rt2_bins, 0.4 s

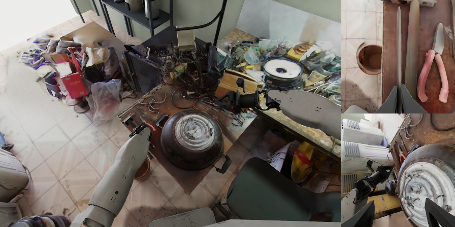R 550 -255 290, 42 75 -52, 1 -57 -82, 60. L 606 145 60, 49 16 -86, 53 -84 14, 5. Base. Head -12 58. Camera 170 46 915, 52 -10 -85, -22 -98 -2

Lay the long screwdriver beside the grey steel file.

0 126 127 126 127 128 128 85 127 129 128 129 129 129 255 128 128 128 128 128
